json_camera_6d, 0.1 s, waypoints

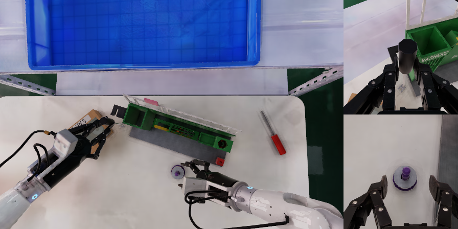R 35 203 790, -58 -1 82, 12 -99 8, 61. L -196 26 724, 56 -60 57, 79 59 -16, 22. Camera 870, -11 -10 -99
{"right": {"position": [0.035, 0.203, 0.790], "rotation": [-0.808, -0.147, -0.570, 0.124, -0.989, 0.079], "gripper": 0.061}, "left": {"position": [-0.196, 0.026, 0.724], "rotation": [0.235, -0.543, -0.806, 0.792, 0.587, -0.164], "gripper": 0.022}}

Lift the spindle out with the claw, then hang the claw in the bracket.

{"right": {"position": [0.027, 0.204, 0.806], "rotation": [-0.802, -0.155, -0.577, 0.123, -0.988, 0.093], "gripper": 0.062}, "left": {"position": [-0.191, 0.016, 0.725], "rotation": [0.236, -0.543, -0.806, 0.792, 0.588, -0.164], "gripper": 0.000}}
